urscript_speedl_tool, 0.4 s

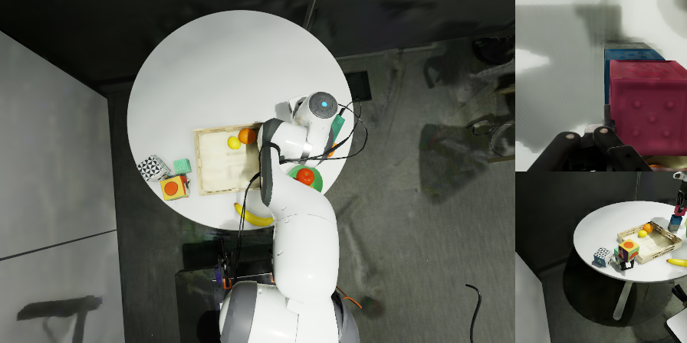R 146 864 209, -1 100 0, -47 0 -88, 53. Camera 1020, 1 100 10, 100 -1 0

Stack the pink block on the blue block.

speedl(in_tool([0.001, -0.001, 0.000, 0.00, 0.00, 0.00]), a=5)
rq_move(219)
